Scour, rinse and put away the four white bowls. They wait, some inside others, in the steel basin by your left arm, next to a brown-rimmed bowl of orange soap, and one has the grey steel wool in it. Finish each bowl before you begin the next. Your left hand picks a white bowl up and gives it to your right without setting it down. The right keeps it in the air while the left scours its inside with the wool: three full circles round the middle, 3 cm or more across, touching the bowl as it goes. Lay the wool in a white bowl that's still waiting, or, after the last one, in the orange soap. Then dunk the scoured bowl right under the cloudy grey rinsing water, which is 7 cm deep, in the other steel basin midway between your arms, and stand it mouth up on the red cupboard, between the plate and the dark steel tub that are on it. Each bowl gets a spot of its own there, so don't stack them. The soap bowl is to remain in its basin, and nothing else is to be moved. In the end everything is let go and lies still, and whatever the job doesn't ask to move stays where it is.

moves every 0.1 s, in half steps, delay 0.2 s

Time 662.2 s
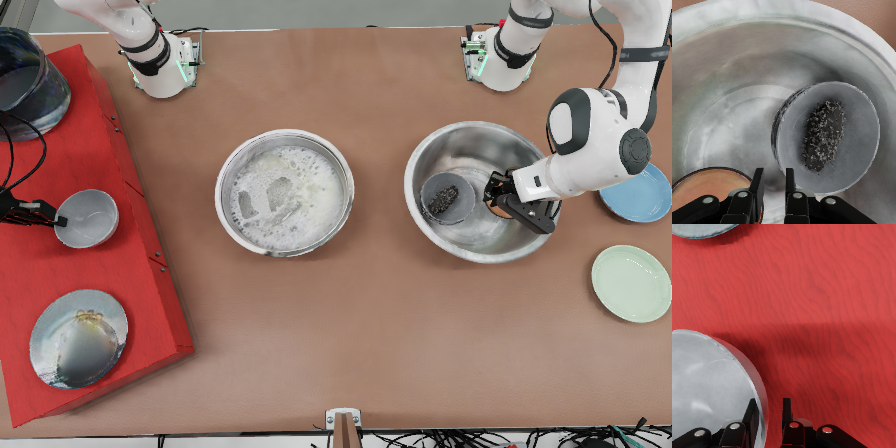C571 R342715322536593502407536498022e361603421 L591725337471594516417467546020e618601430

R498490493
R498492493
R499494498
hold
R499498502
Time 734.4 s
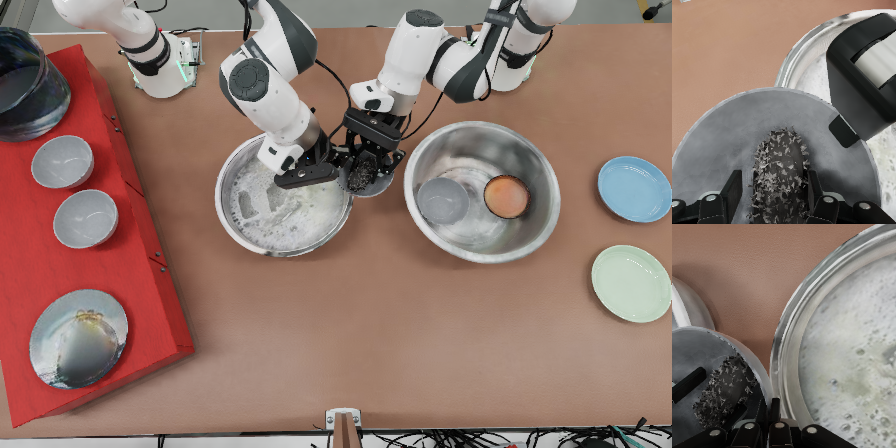C571 R499710349536593501407536498005e396606428 L514715349472585455415500553047e597601451

L496494499499500502464
L496494499499500502464
L496494499499500502464
L496494499
L496496499
L498496499
L498496499
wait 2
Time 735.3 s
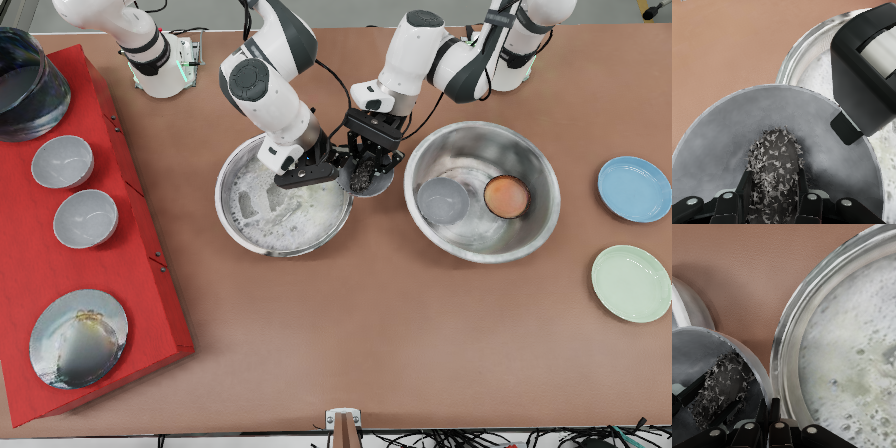C571 R499710349536593501407536498005e396606428 L514716349472585455415500553037e598601451

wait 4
L518482488
L536464474504502501490
L549466494500504506490
L549470517498506508490
L539490539500506508490
L503506567505508512490
L473514580507510514490
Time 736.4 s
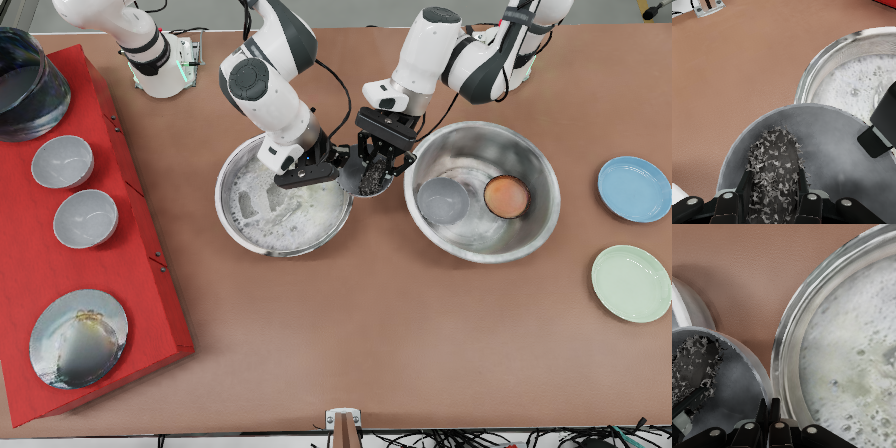C571 R499710349536593501407536498005e396606428 L520709345470583452415500553037e603599450

L456512565507510512490
R495502497 L454512548508508508490
R493500494 L451510531511508507490
R494498492 L458508520509508504490
R496498491 L452512500510508501490
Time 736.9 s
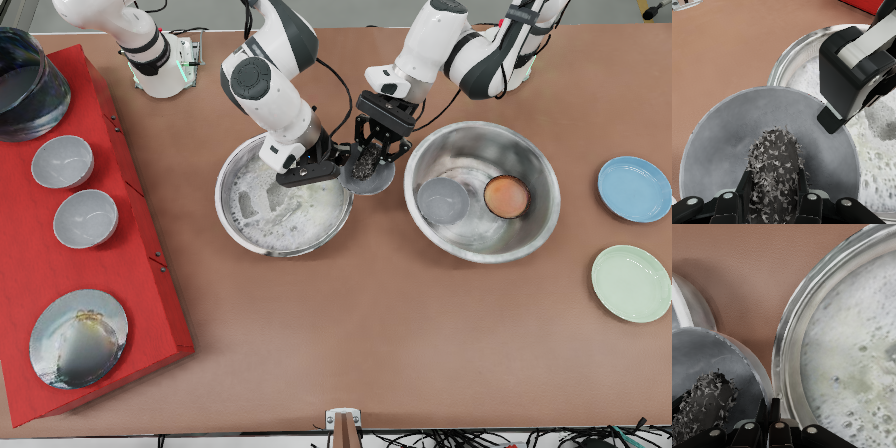C571 R499710350536593502407536497005e396606428 L515710355462582456417492556037e608598449

R498496493 L444518485513508497490
R499498496 L452510461513506491490
L464502439512502485490
R505500505 L495500422507496479490
R507502512 L516498413502494478490
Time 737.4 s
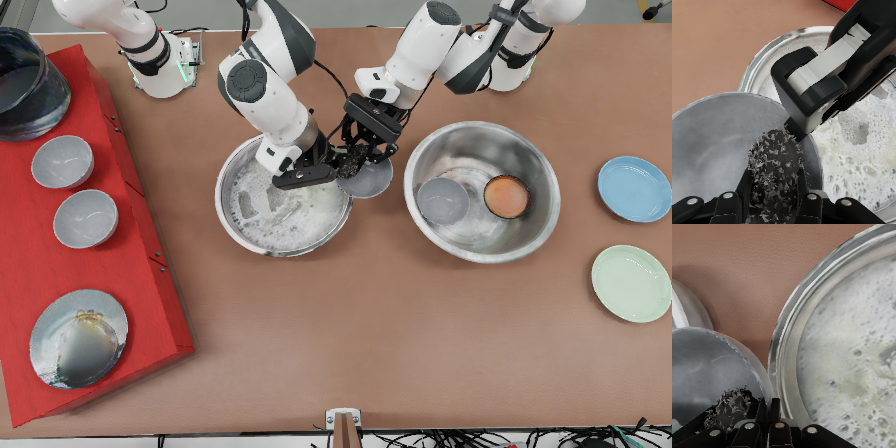C571 R498710348536593501407536498005e396606428 L508708354458583465420484558037e605599447

R509504515 L544506425493492478490
R509506515 L568518439488492476490
R506506510 L577532473486490482490
R504506507 L580542504485490488490
R502506509 L566536534484494498490
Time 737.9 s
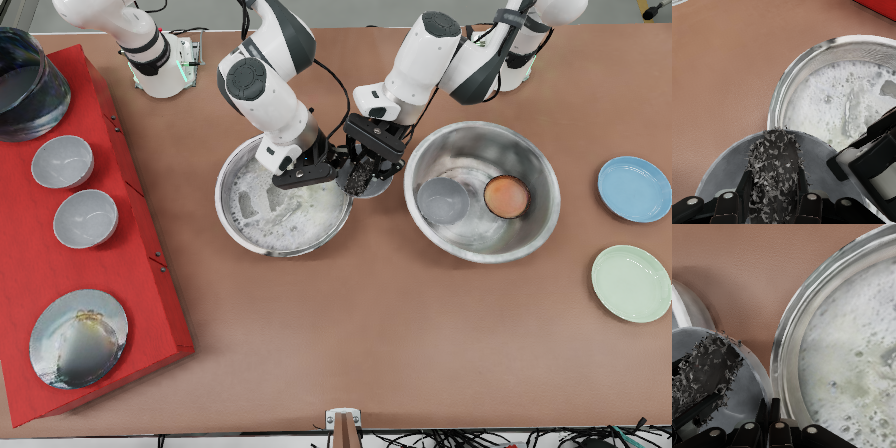C571 R498709348536593500407536498005e396606428 L513706342467587464417492556037e603600446

R502504509 L555528558486498505490
R500504506 L526518575493502511490
L498512588500506515490
R495502495 L465510580508510517490
R494500490 L463506556509508513490
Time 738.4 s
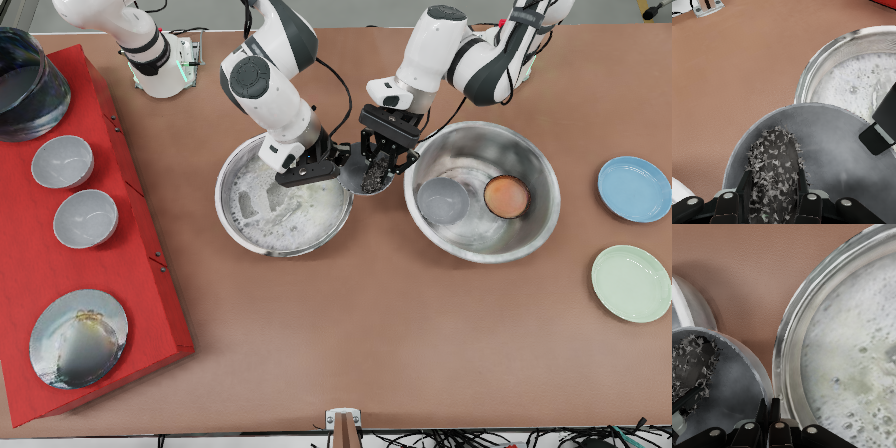C571 R499710350536593501407536497005e396606428 L521709347469582453416499554036e607598448

R495498488 L455506540510510509490
R495498488 L464506528507508506490e490502499
R495498488 L463508509506508502490
R497496487 L470512496504506499490
R497496487 L456520486507506498490
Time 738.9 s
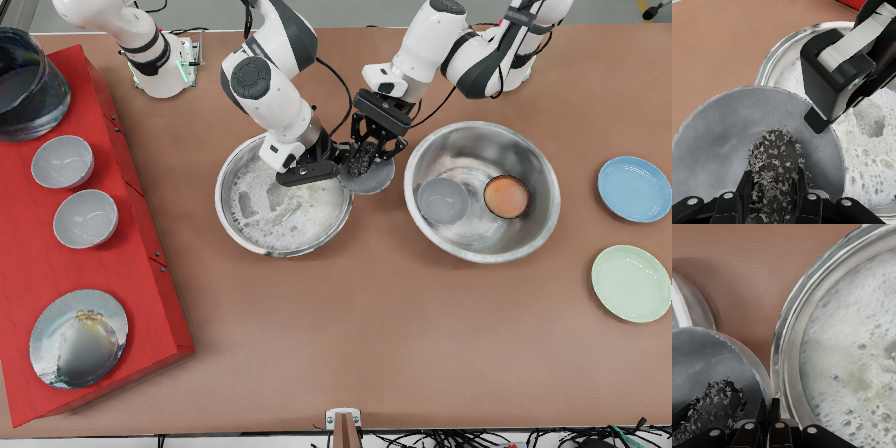C571 R499710351536593502407536497005e396606428 L513710356460582459418489557036e609598447

R502496492 L455518466511504490490
R505496497 L457514443512502485490
R508496502 L481506423509498480490
R509496504 L503498410504496478490
R508498508 L530502417497494479490
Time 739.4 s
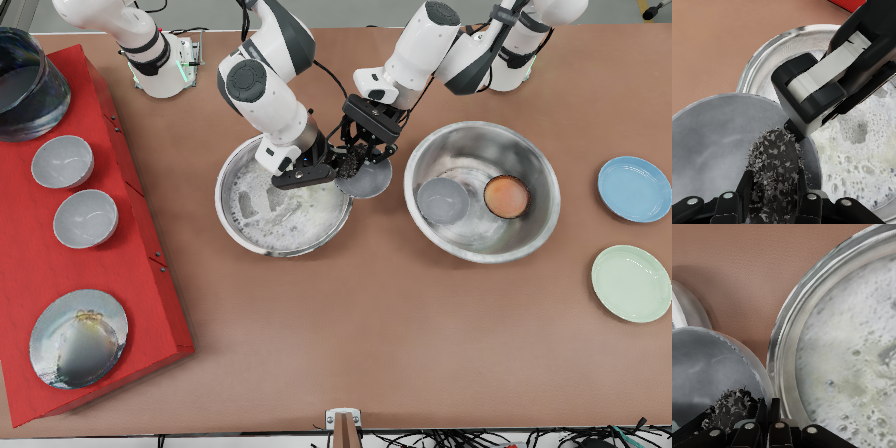C571 R498710348536593501407536498005e396606428 L507708354459584466420484558036e606599446

R508500510 L554510427491492477490
R506502510 L573528457487492480490
R504502507 L581538484484490483490
R504502507 L571538521484492492490
R504502509 L565534544484494500490
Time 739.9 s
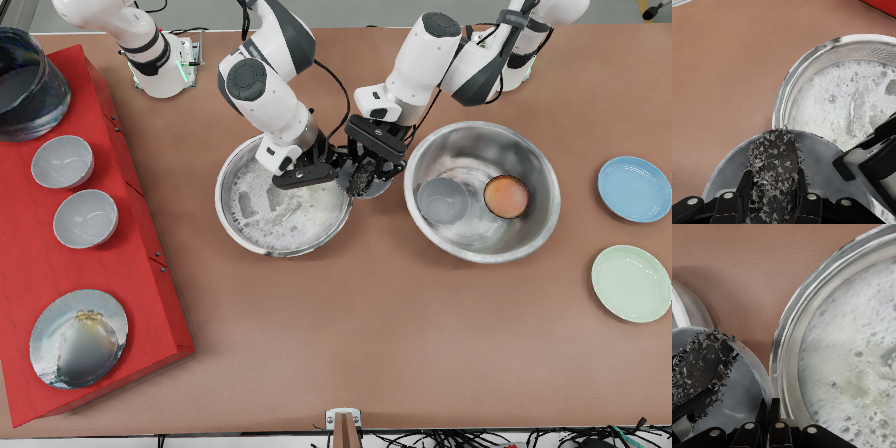C571 R498709348536593500407536498005e396606428 L514706342468587463417493555036e603600445

R502502509 L541524566490500508490
R500502506 L517516585496504514490
R496502499 L480510586506508516490
R495502495 L453504579510510517490
R494500492 L446506550512510511490
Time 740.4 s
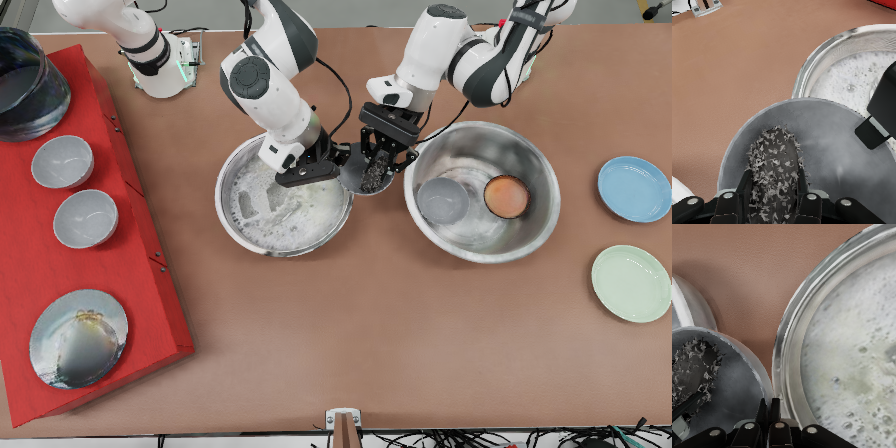C571 R499710350536593501407536497005e396606428 L520710348468582453416498554036e609598446

R494500490 L453512529509510506490
R494500490 L446520511510510503490
R496500491 L450520479509508496490
R497498489 L450520454511504490490
R500498494 L469510428509500482490
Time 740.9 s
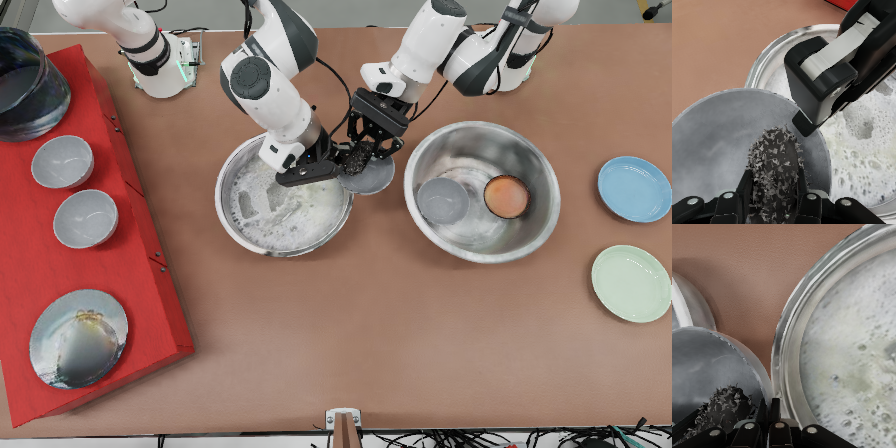C571 R499710350536593502407536497005e396606428 L510709357457582462420485558036e609598447

L488498412507496479490
R507500504 L517498411502494478490e460518477
R508502508 L540502417495494478490e476512479
R508502508 L565518442489492479490
R507502506 L578534469486490482490
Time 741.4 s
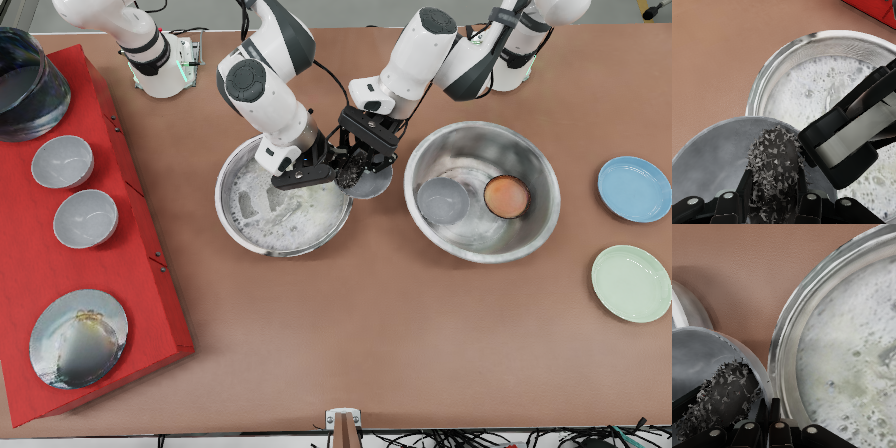C571 R498710348536593501407536498005e396606428 L508706347462586467419487557036e603600445

R504504507 L576540503486490490490
R504504509 L572540531484492498490
R501502511 L555530558488496505490
R500500508 L536520577493500511490
R495500503 L501512585501506513490
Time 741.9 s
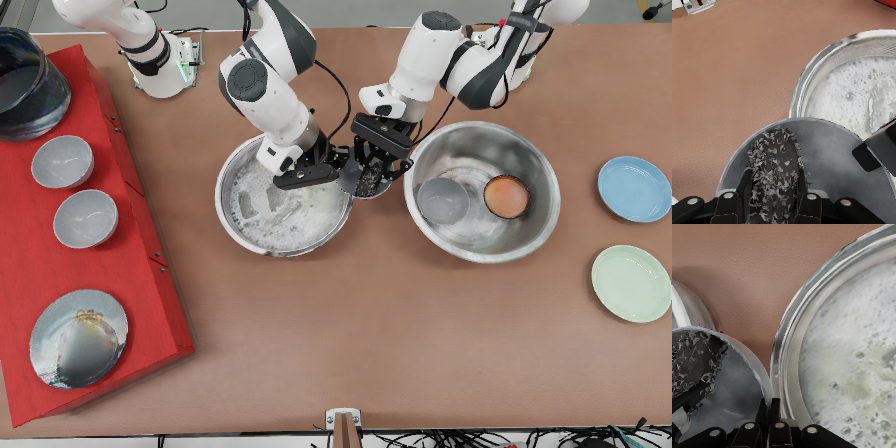C571 R499710348536593500407536498005e396606427 L518709342470585456416498554036e606599445

R491498496 L472506586506508516490
R490498491 L453506562509510513490
R492498492 L459510539509508506490
R492498492 L453514523510508503490
R494498492 L463520513506508500490
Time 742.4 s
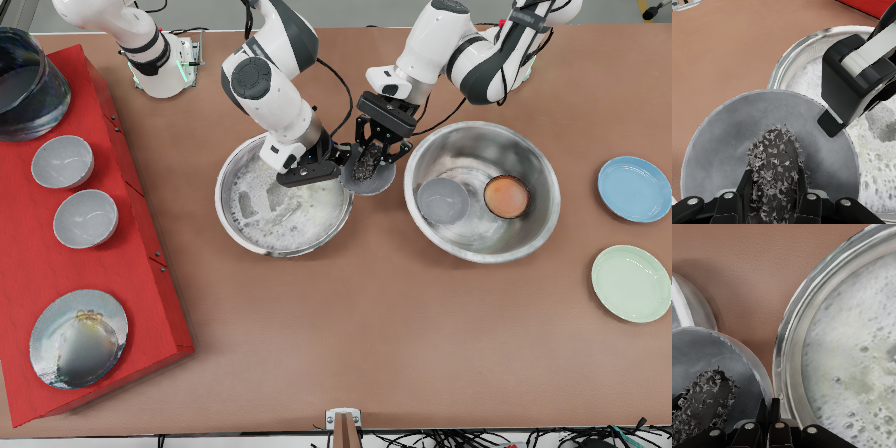C571 R500710350536593501407536497005e396606428 L516709354461582457418491556036e612597445

R496496493 L462526488507506496490
R497496495 L456532464508504492490
R499496498 L464520439510500484490
R502496501 L475506421509498480490
R505496505 L502500412504494478490
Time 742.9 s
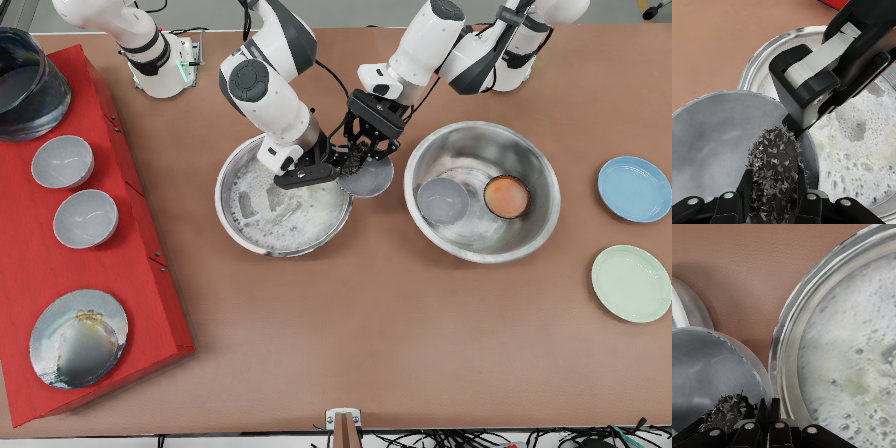C571 R498710349536593501407536498005e396606428 L508708356457583464420484558036e608598446

R506498508 L523498411499494479490
R508500508 L552510429491494479490
R506502508 L573526449487492478490
R505502505 L579538483486490484490
R502504507 L578544512484490490490
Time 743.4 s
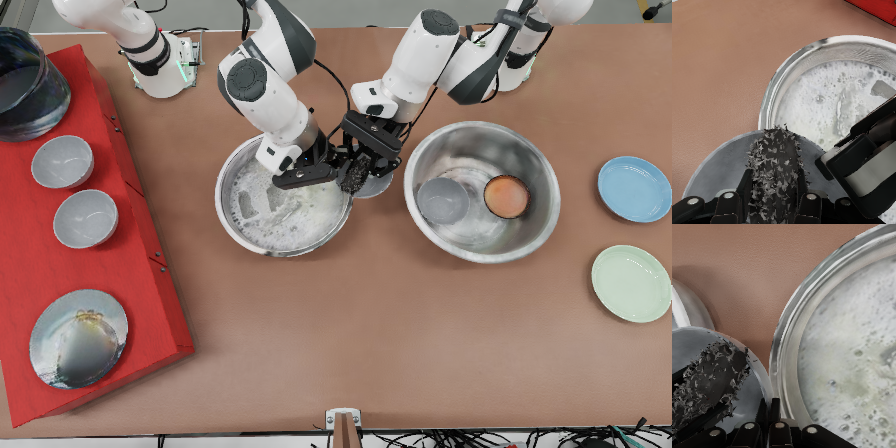C571 R498709348536593501407536498005e396606428 L511705343465587465418490556036e604600444

R502504509 L560536518488494497490
R502506509 L548528537493496502490
R500506506 L535518546495500505490
R497506503 L530514553497500505490
R494504498 L516510552500502506490
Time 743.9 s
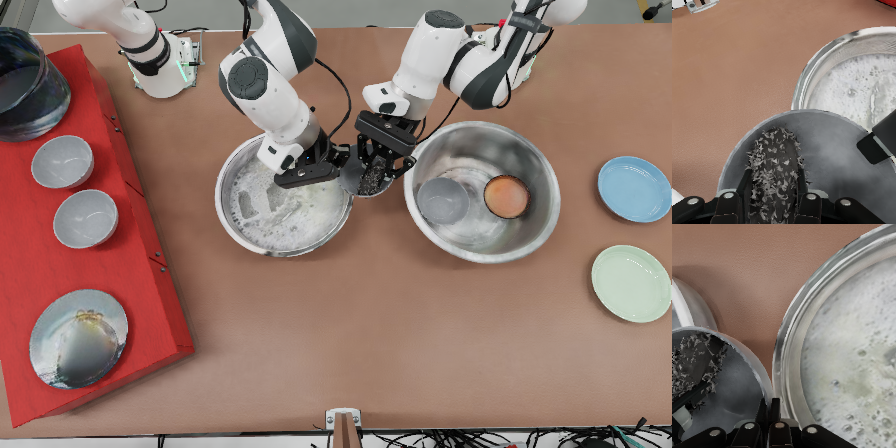C571 R499709349536593501407536497005e396606428 L519709344470584455416498554036e607599445

R493504494 L502508546502504507490
R494502492 L494506540502504507490
R494502492 L493506533
R494502492 L496508530
R496502493 L497506528501502502490
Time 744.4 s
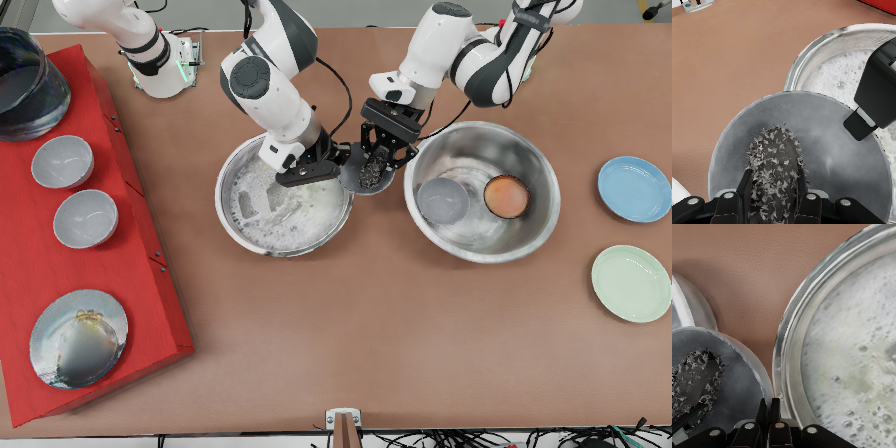C571 R499709350536593502407536497005e396606428 L520710350466582455417495555036e612597445

R497502495 L497506528
R497500495 L499508527501504502490
L502508523
L507510520
L510510519
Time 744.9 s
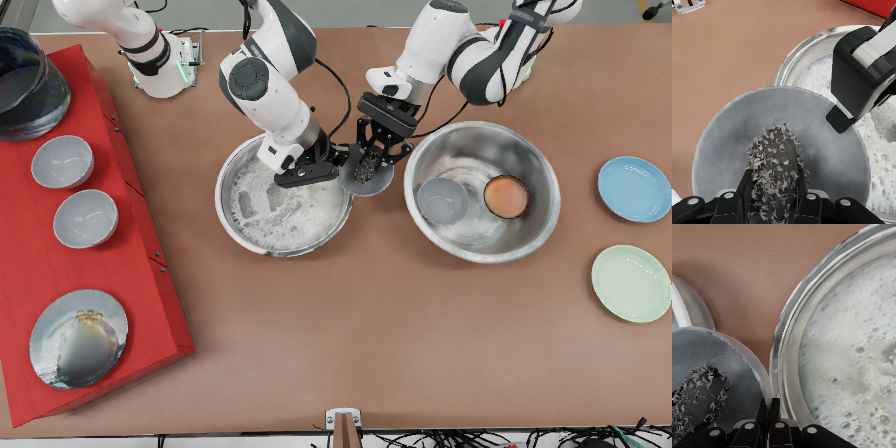C571 R499710350536593501407536498005e396606428 L517709353464581455417494556036e612597445

L510510517
L510510517
L510510517
L510510517
R501500496 L511510515
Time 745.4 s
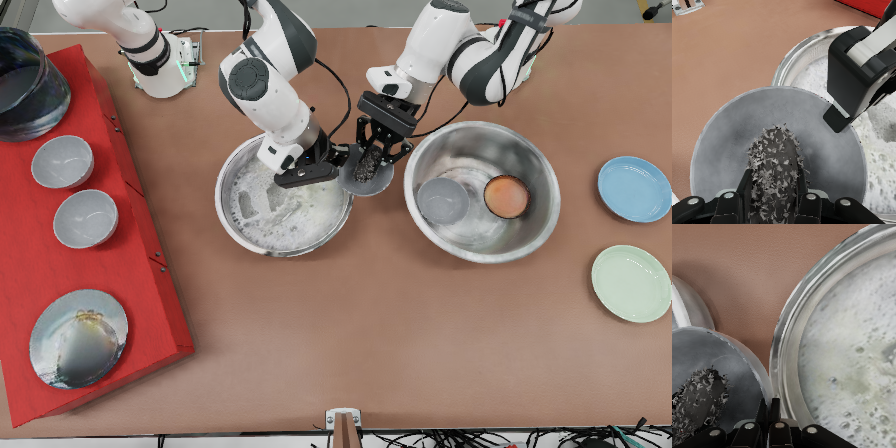C571 R499710350536593501407536498005e396606428 L517709353463581455418494556036e612597445

R500500494 L509512513
R498500493 L507512512
R498500493 L506506508
R498500491 L503498503
R498500491 L505480497
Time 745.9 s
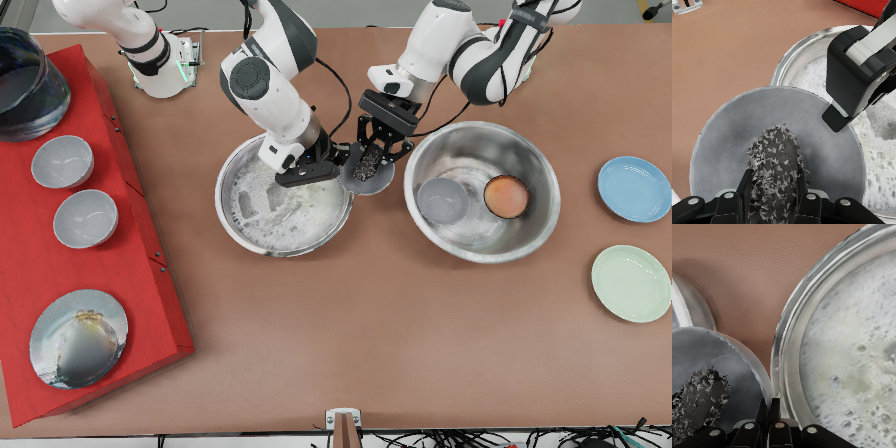C571 R499710350536593502407536497005e396606428 L518709354462581455418493557036e614597445

R498500491 L506462491
R498500493 L524440486
L540424480501506496490
R501502504 L577424473500514494490
R505502512 L607428464500522494490
R509502515 L634456462500530494490
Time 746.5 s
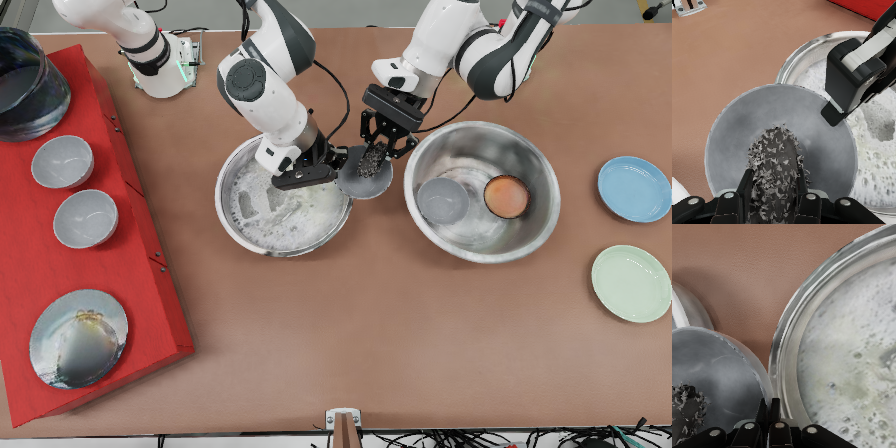C571 R498710348536593500407536498005e396606428 L520703353463582456418493557036e623597443

R509502515 L649486468500538494490
R507502512 L646524480500542494490
R504502509 L638550486500544494490e635544483
R501502504 L618574491500542494490e599542478
L604588490498538493490
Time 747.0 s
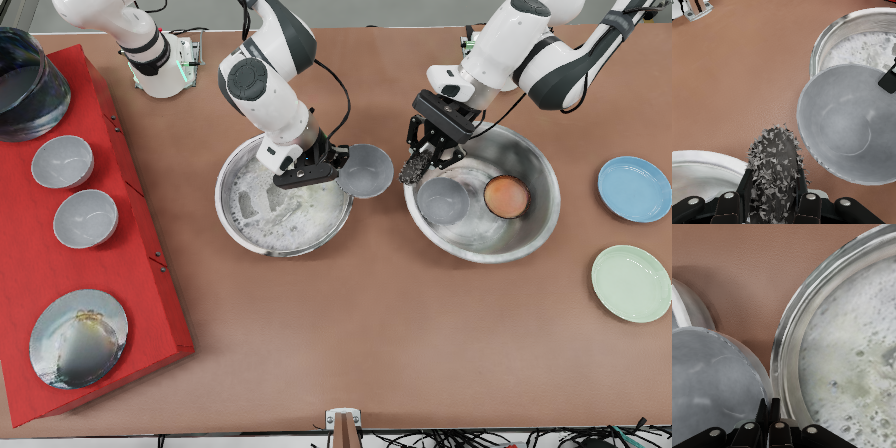C571 R499710349536593501407536498005e396606428 L545701346460584464430497571035e650600439

L580592486495530497490
L559592480494522498490
L537582477492514500490
L526574470492508500490
L518556461488504497490
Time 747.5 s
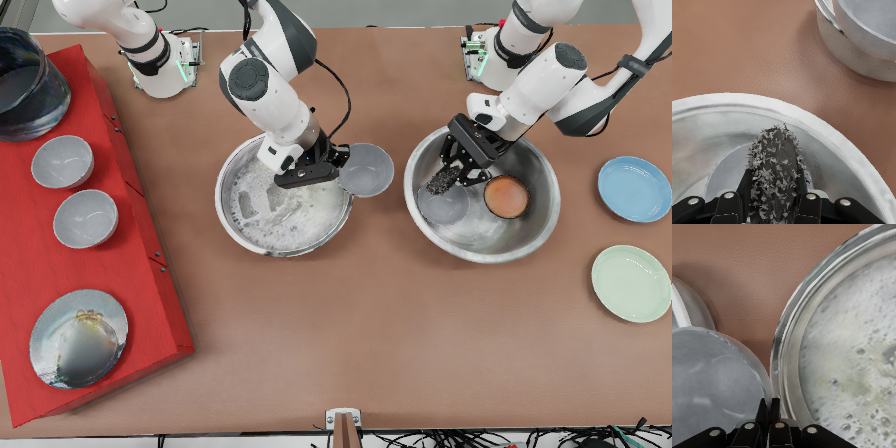C571 R499710349536593501407536498005e396606428 L564723349455586476446496584035e662607432

L518544453487502495490
L520524447485500494490
L524508440482498491490
L526490432480498491490
L529478429480496491490
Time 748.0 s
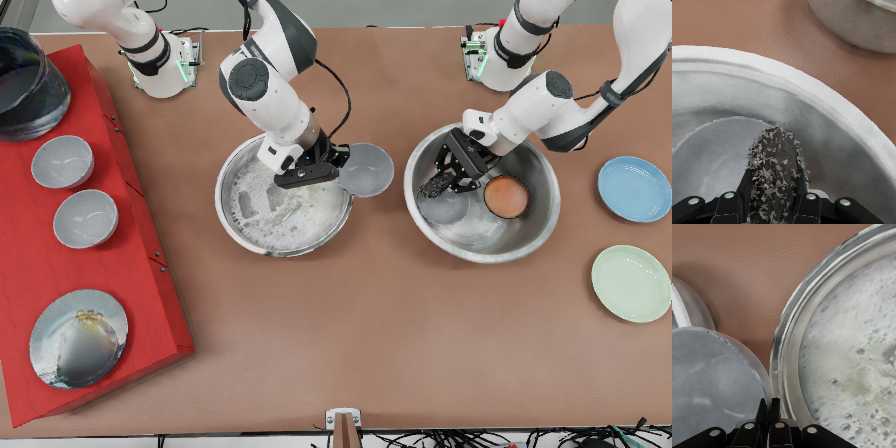C571 R499710349536593501407536498005e396606428 L563739354452585481449490585035e659611421

L529468427480496491490
L528462425480496491490
L528460425480496491490
L527460427480496491490
L527462427480496491490
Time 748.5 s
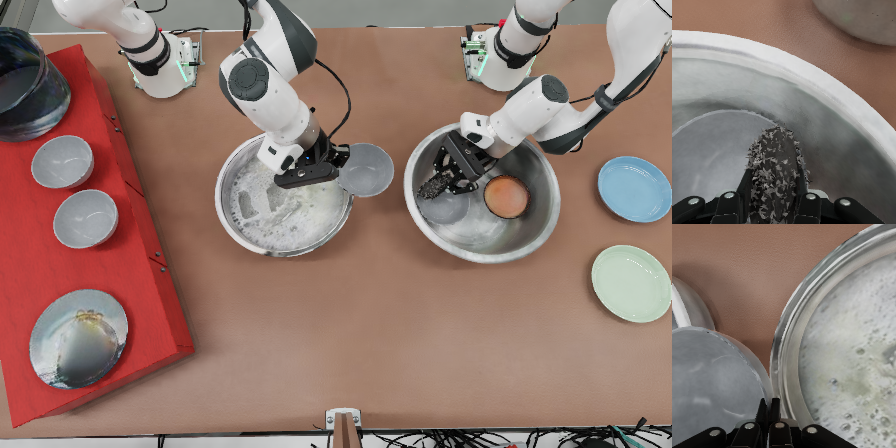C571 R499710349536593501407536498005e396606428 L563742354452586481449490586035e656611419

L525466436482498491490
L521476458487498493490
L514488479493500494490
L505496495
L499500504
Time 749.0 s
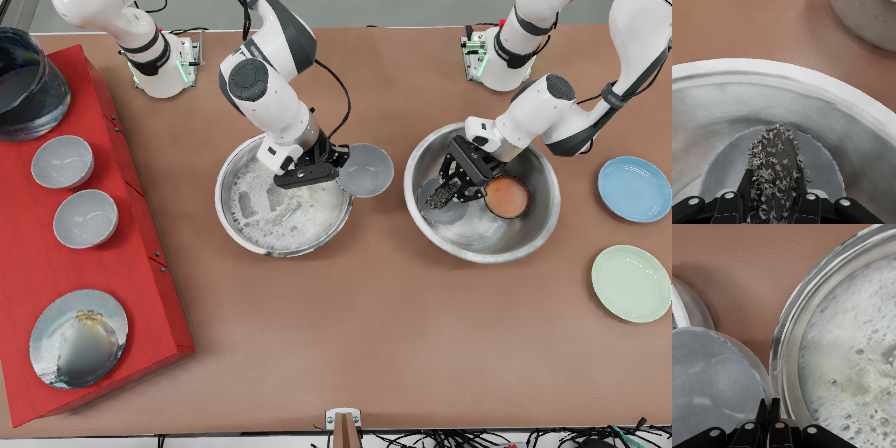C571 R499710349536593501407536498005e396606428 L567737345455585473448499585035e653609421

L494502507
L496502507
L496504507
L498504506
L498504506
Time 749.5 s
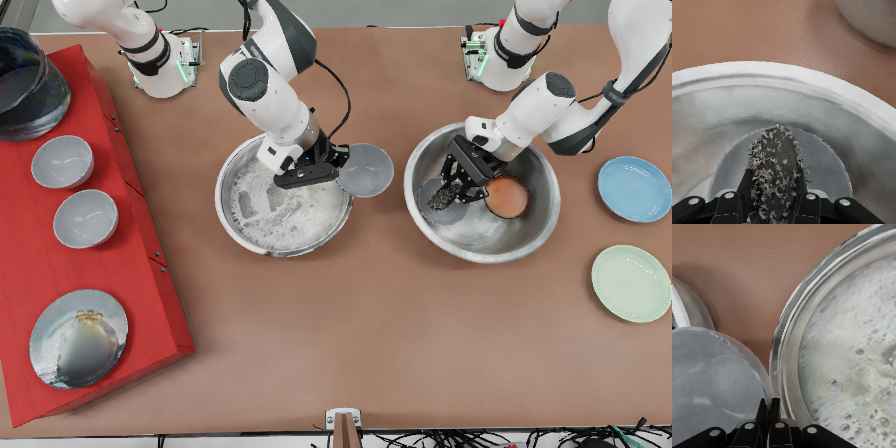C571 R499710349536593501407536498005e396606428 L567736344456586472448501585035e651607422

L498504506
L499504504
hold
hold
hold
hold
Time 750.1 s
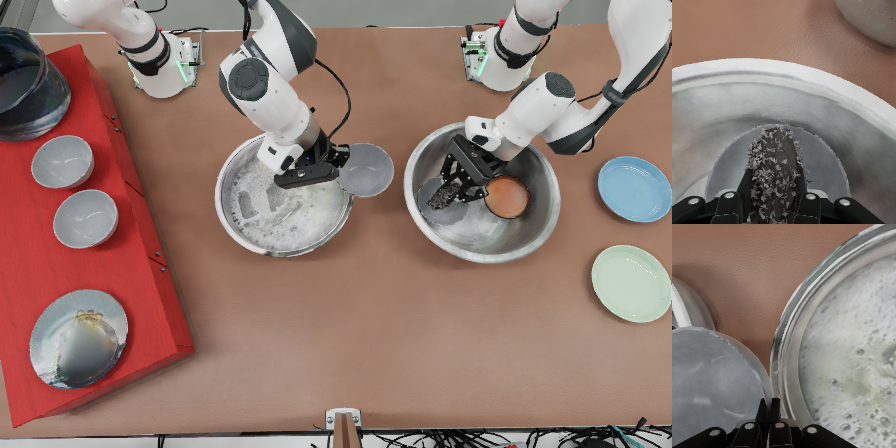C571 R499710349536593501407536498005e396606428 L567737345456586473448500585035e651607422

hold
hold
hold
hold
hold
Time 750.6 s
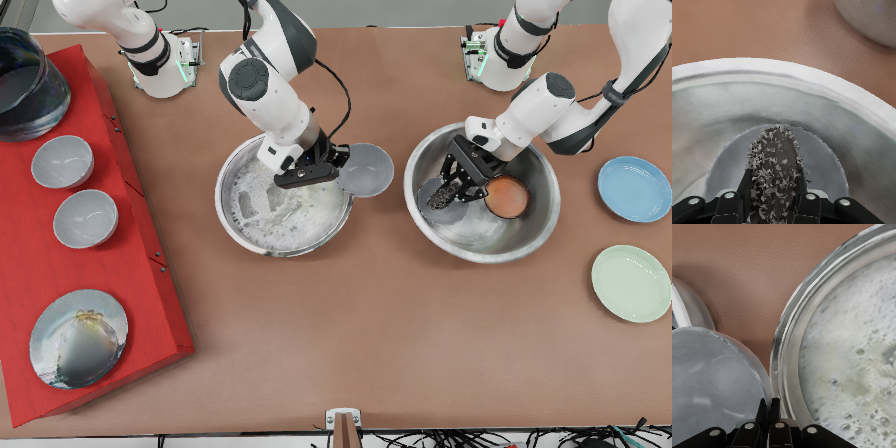C571 R499710349536593501407536498005e396606428 L567737345456586473448500585035e652608421

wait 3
L501502498
L502506499
L502518499
L504530499
L502544499
L497550497
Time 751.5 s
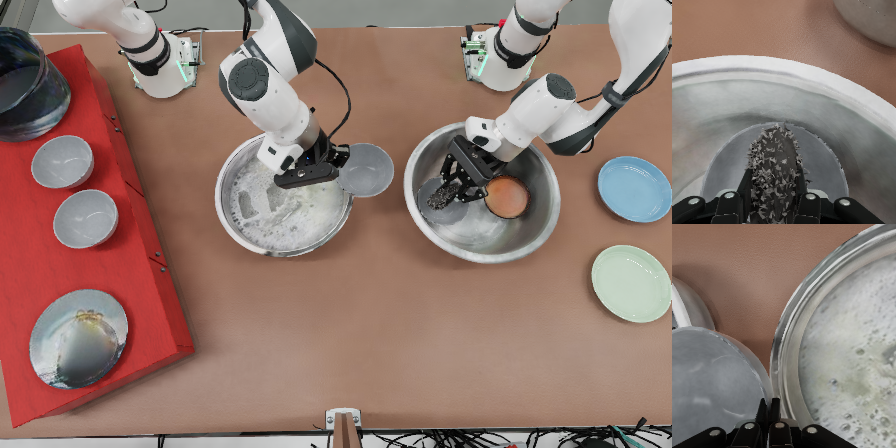C571 R499710349536593501407536498005e396606428 L567738346456586474448499585035e652608420

L493550494
L492546490
L491536485493500502490
L492528481493500502490
L495518480493498502490
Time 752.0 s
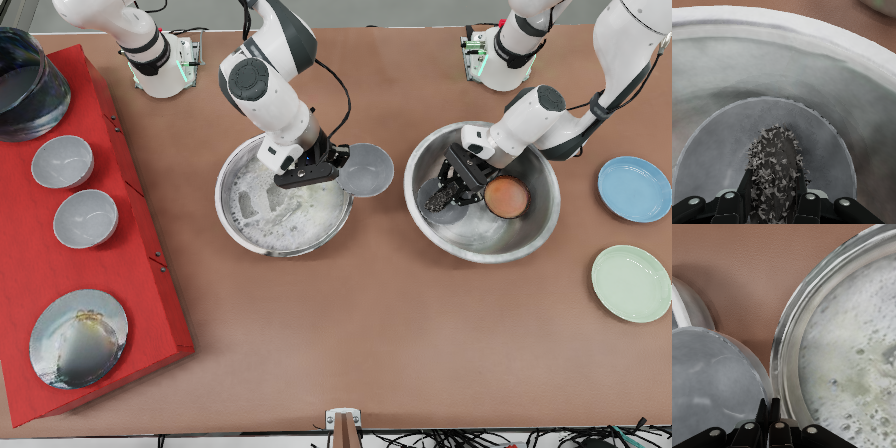C571 R499710349536593501407536498005e396606428 L568749348456587476448498585035e646611414

L496508476493498502490
R487502501 L496498474491498502490
R472506503 L496492476491498502490
R436512506 L495490478493498502520
R404520512 L495488480493498502520e496500499
